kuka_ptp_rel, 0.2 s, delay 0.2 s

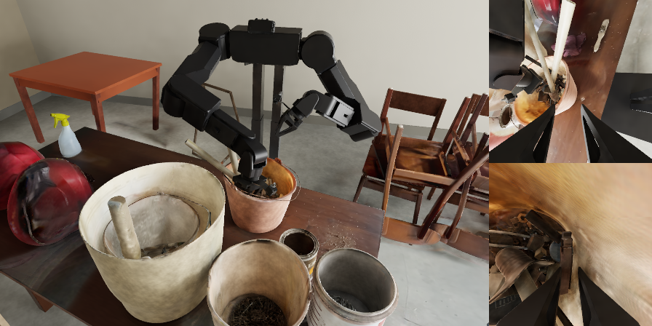R joints -76 3 113 -77 -76 -24 67, 465 33 113, 21 -12 -97, 83 -51 24, 26. L joints 4 -37 -19 141 38 -37 -72, 237 100 256, 42 -60 -68, -90 -18 -40, 40. Camera 1219 214 798, -80 -20 -56, -24 97 0

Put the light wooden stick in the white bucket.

R: PTP_REL {A1 -0.09, A2 0.52, A3 -1.13, A4 -0.02, A5 -1.65, A6 1.09, A7 0.18}
R: GRIP(25.4)
L: GRIP(40.3)
